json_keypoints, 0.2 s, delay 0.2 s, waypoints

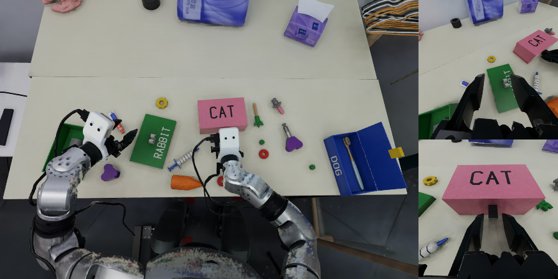R 355 6 30, 78 22 -58, 27 -96 0, 31. L 293 259 139, 78 -29 -55, -35 -94 0, 45. Camera 146 34 691, 27 2 -96, 19 -98 3
{"right": {"points": [260.9, -20.1, 99.7, 348.1, 31.2, 30.4, 362.0, -18.3, 30.2]}, "left": {"points": [199.2, 293.8, 204.8, 281.7, 228.6, 138.5, 304.3, 289.1, 138.6]}}

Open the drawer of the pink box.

{"right": {"points": [263.0, -19.7, 101.6, 351.6, 27.7, 32.7, 363.2, -12.8, 32.6]}, "left": {"points": [199.9, 292.9, 204.8, 282.4, 227.9, 138.3, 305.0, 288.7, 138.5]}}
